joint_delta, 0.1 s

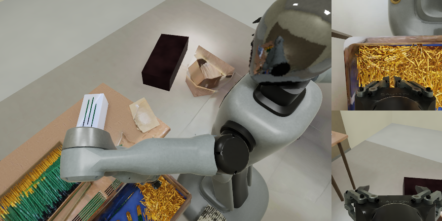R joints -124 38 108 93 43 -21 -73, 304 -559 412, 71 40 -57, 50 -87 1, 101. L joints 123 42 -23 -126 -46 22 -7, 177 330 86, 0 0 -100, -100 0 0, 11. Camera -23 452 1163, 36 -37 -86, -72 -69 0

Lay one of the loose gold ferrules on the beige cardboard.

L517507494508497494491499
